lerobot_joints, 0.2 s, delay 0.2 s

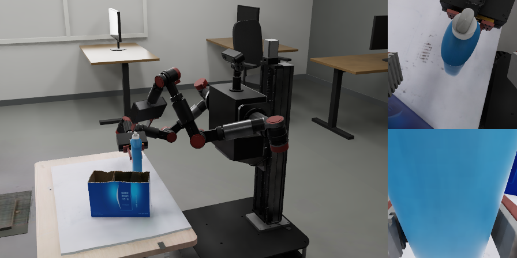R joints 145 -91 -89 -56 71 92 -69, 543 -35 144, 8 95 -29, 100 -8 0, 41. L joints -165 -112 105 -77 -41 118 15, 536 53 322, 16 -58 -80, -96 -28 1, 70. Torso joints 322. Base. Camera 955 1745 939, -35 -87 -34, -93 37 0
{"right_j1.pos": 144.9, "right_j2.pos": -91.4, "right_j3.pos": -88.7, "right_j4.pos": -56.2, "right_j5.pos": 70.5, "right_j6.pos": 92.3, "right_j7.pos": -68.6, "right_grip.pos": 59, "left_j1.pos": -165.3, "left_j2.pos": -112.2, "left_j3.pos": 104.8, "left_j4.pos": -77.3, "left_j5.pos": -40.8, "left_j6.pos": 118.3, "left_j7.pos": 15.3, "left_grip.pos": 100, "t1.pos": 322.2, "forward.pos": 0.0, "left.pos": 0.0, "turn_left.pos": 0.0}

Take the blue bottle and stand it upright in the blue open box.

{"right_j1.pos": 148.3, "right_j2.pos": -91.3, "right_j3.pos": -88.7, "right_j4.pos": -53.4, "right_j5.pos": 71.5, "right_j6.pos": 95.1, "right_j7.pos": -68.7, "right_grip.pos": 0, "left_j1.pos": -165.3, "left_j2.pos": -112.5, "left_j3.pos": 104.5, "left_j4.pos": -75.5, "left_j5.pos": -42.1, "left_j6.pos": 117.5, "left_j7.pos": 18.4, "left_grip.pos": 100, "t1.pos": 325.1, "forward.pos": -0.1, "left.pos": 0.1, "turn_left.pos": 0.0}
